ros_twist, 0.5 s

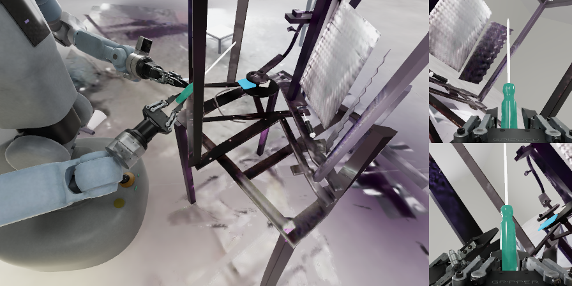R 402 5 647, 61 78 11, 65 -42 -63, 19. L 416 24 672, 72 -69 6, -60 -57 56, 33. Camera 461 -521 1026, 5 67 -74, 100 -7 0

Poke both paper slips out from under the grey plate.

right_twist: {linear: {x: 0.000, y: 0.000, z: 0.000}, angular: {x: 0.00, y: 0.00, z: 0.00}}
right_gripper: {position: 0.000}
left_twist: {linear: {x: 0.011, y: -0.012, z: 0.001}, angular: {x: 0.00, y: 0.00, z: 0.00}}
left_gripper: {position: 0.032}
